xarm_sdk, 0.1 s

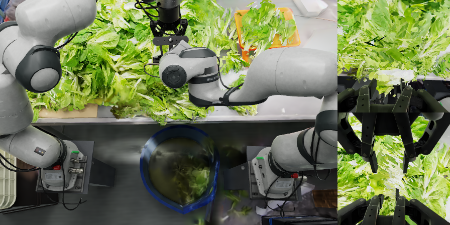R 384 3 276, 64 6 -77, 9 -100 0, 27. L 428 6 313, -25 -3 -97, 8 -100 1, 54. Camera -152 -13 1193, 31 1 -95, 3 -100 0
right.set_servo_cartesian([383.5, 2.5, 275.8, 179.9, -39.8, 5.1])
right.set_gripper_position(260)
left.set_servo_cartesian([428.3, 6.2, 313.0, 179.6, 14.8, 4.7])
left.set_gripper_position(511)

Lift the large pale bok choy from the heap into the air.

right.set_servo_cartesian([388.4, -10.9, 282.2, 180.0, -40.5, 5.1])
right.set_gripper_position(253)
left.set_servo_cartesian([440.6, 37.7, 346.3, 180.1, 15.4, -2.9])
left.set_gripper_position(506)
